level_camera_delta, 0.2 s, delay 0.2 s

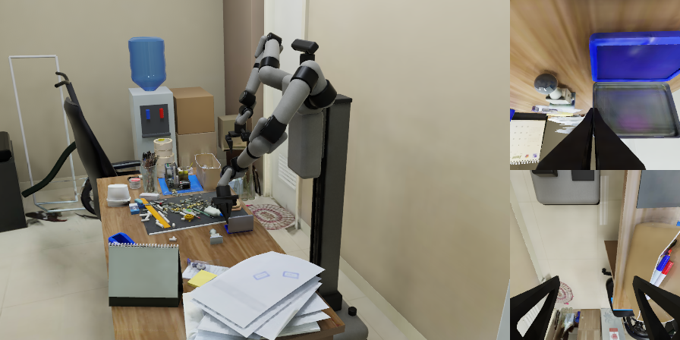R -70 678 2137, 0 100 0, -95 0 -32, 89. L -103 791 1598, 17 79 -59, 96 0 27, 1. Base. Camera 847, 0 34 94, 100 0 0

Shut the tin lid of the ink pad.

R500500500500500500501 L497501508484501496499 B500500500
